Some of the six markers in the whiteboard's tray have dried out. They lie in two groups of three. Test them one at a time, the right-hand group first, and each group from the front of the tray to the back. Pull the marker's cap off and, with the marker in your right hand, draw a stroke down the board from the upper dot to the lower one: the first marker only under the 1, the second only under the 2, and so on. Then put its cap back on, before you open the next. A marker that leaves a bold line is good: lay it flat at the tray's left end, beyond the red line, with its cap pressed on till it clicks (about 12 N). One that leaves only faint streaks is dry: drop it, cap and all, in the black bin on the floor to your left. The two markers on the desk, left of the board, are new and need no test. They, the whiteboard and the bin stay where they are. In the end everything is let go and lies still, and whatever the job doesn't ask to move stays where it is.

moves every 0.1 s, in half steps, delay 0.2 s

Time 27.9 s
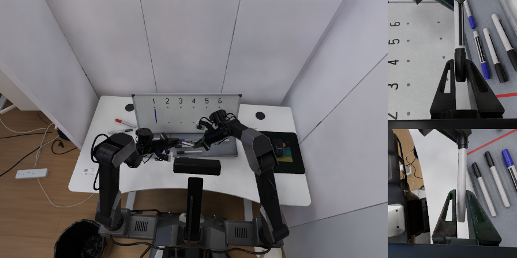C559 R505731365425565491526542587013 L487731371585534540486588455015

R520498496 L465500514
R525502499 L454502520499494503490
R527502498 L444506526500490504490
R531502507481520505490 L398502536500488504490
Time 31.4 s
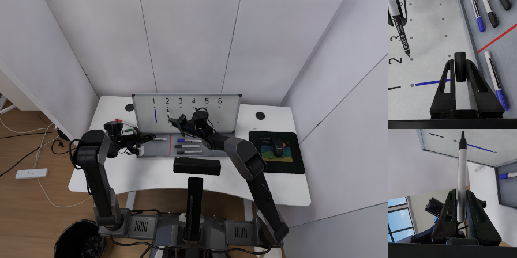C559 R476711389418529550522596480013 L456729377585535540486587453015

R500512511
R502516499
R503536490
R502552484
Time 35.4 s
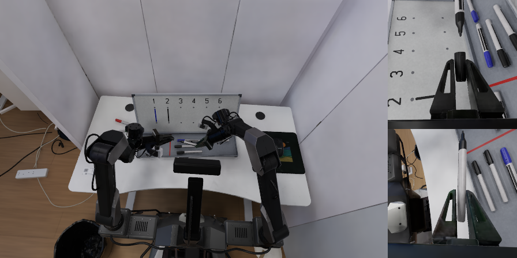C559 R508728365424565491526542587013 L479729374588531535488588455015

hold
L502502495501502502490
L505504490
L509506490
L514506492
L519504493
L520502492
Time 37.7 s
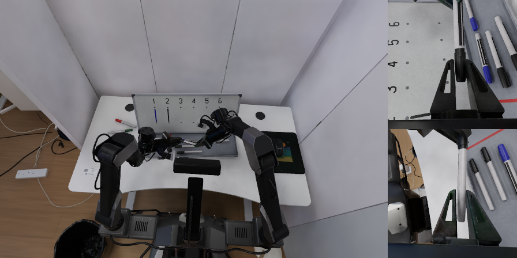C559 R507730366427567491529543585013 L490731373585534540487587453014

R476492499505496507490 L525488477502514495490
R476492499505496507490 L525488477502514495490
R476492499505496507490 L525488477502514495490
R476492499505496507490 L525488477502514495490
R476492499505496507490 L525488477502514495490
R491490495505496507490 L512488480502514495490
R505490491505496507490 L499488486502514495490
R504490494507496506514 L497490488503510497490
R502494499503498503513 L498496494
R501496502501500502510 L499496498
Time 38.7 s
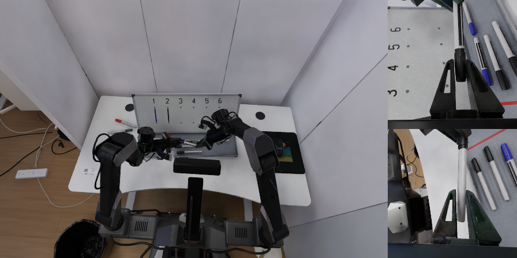C559 R508730365425566490527543586014 L490731371587533536486588454015

hold
hold
hold
R516488502 L486498503
R529476504 L475500508
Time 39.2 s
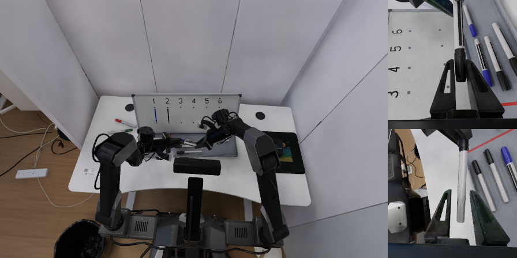C559 R507729365425565491526542587025 L490730371588532535486588454015

R560494528510496498500 L440506517486494503490
R582514551519490499500 L413510524471488507490
R596536563518492497500 L399508533465482509490
R596546563517492495500 L400502535465482509490
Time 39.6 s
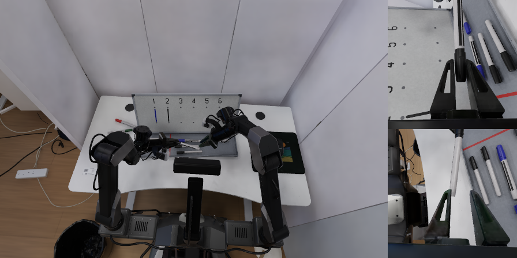C559 R515727367425565491521537591025 L484732371588536532484584448015

R592548559522488496500 L400510530463482510490
R589550557526486496500 L402514530463480510490
R581562552531484497500 L403526527461480509490
R572570547533482496500 L405534526456480509490
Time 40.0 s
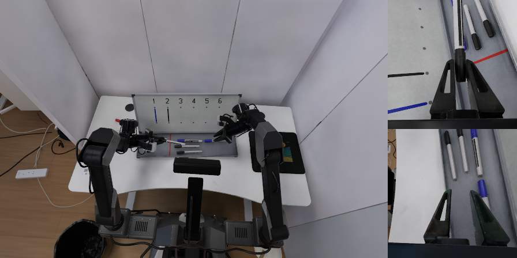C559 R533735379427568495512520597025 L466735375581551529485566426015

R548562530528484495500 L409552525451478511490
R529554519523488498500 L415562525447478512490
R513534506516490498500 L436578518451482511490
R504524500510494498500 L455588516456484509490
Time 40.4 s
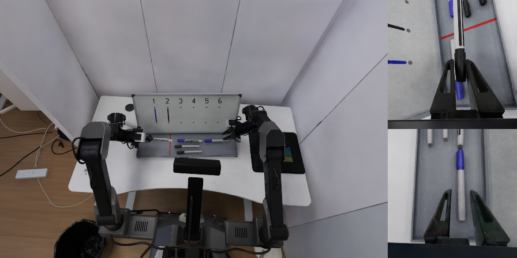C559 R544746387428570501500499600025 L451739378575562522491544411015

R502512499 L476582509472490505490
L490570506487496501490
L496548501
L496532501
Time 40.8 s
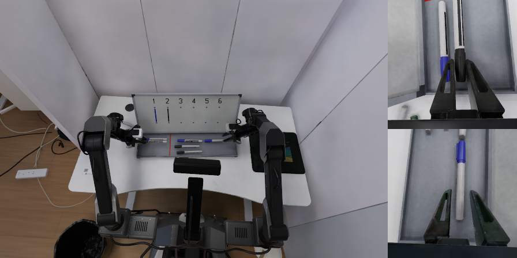C559 R545751387429570503495491599025 L442754382570571511498518402015

L496518501
L498512501
L497508499
L497506499
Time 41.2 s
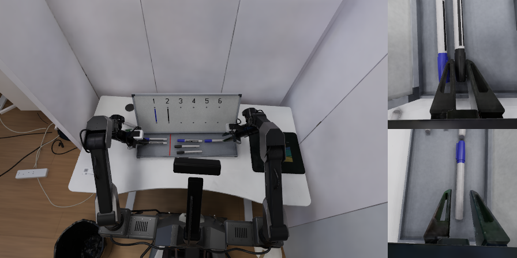C559 R545751387429570503495491599025 L442758382570571511498518402015

L497504499
L497504499
L497504499
hold
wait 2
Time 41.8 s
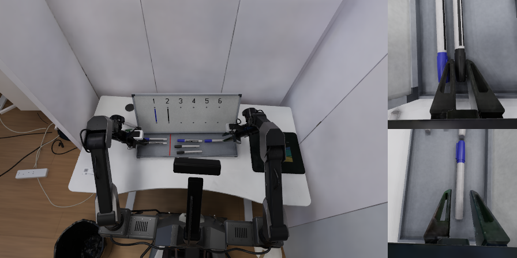C559 R545751387429570503495491599025 L442759382570571511498517402015

hold
R491522504 L500500500500500500514
R483542507499502498500 L500500500500500500507
R486552503
R490552497
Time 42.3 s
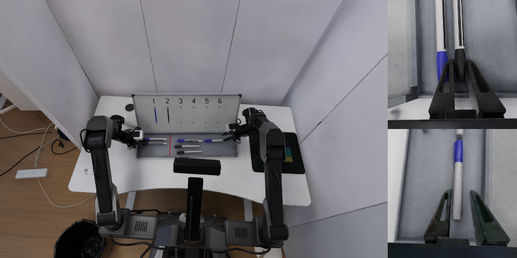C559 R545752389429570505496489599025 L441759382570571511498517401020

R497534499 L500470496
R500520500 L501440491
R500510500 L503422492523506498500
R500504500 L506418498547512494500
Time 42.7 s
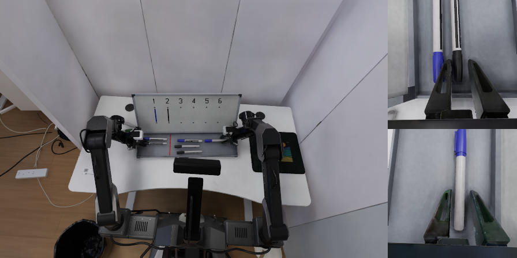C559 R543760389429571504496490599025 L441758381570571509499515401022

R500504500498500501475 L520424490555514491510
R500504500498500501475 L532428489555514491510
R501504497498500501488 L552436486553516492512
R500506496498502501488 L569442484551516493507
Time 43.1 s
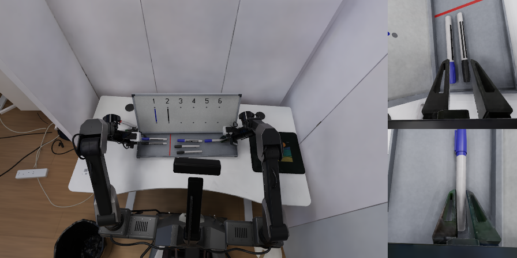C559 R543760389429571504496490599012 L443745380574563524494541409028

R500482496498502501488 L580452479546516493500
R500458494 L584458480543516494500
R486432486486508501490 L590468478538516494500
R470412484475516503490 L594472478536516494500
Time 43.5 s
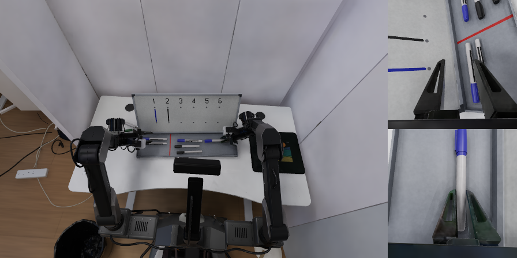C559 R543760388429571503496492600012 L455735379579549537490570429037

R441414469470520505490 L588482478530514495500
R421424458468522506490 L580488479524512495500
R406432447470518505490 L558496484514510499500
R403442444472514506490 L542502486508508499500
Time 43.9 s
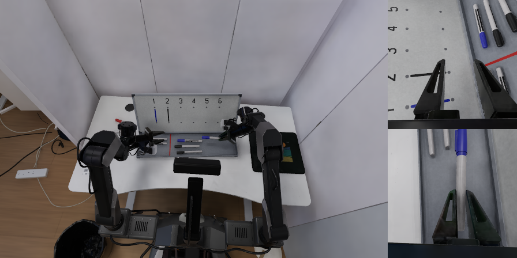C559 R537746383429570499511513599012 L471729377583536542488585449037

R401450444479512506490 L523500493506504498500
R403456445481512505490 L512502493
R416462451484508504490 L505504496
R433468460489504504490 L504502499
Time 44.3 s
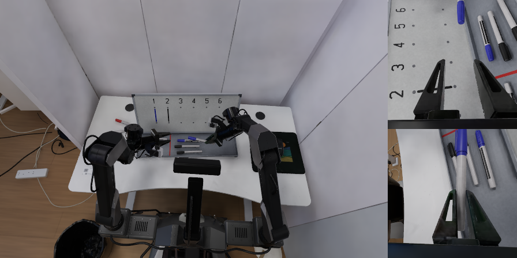C559 R518736373426566494523534591012 L477729375585533541488589455037

R456480474494502502490 L504500499
R473486485498502501490 L504500499
R487490494 L504500499
R496492500 L504500499
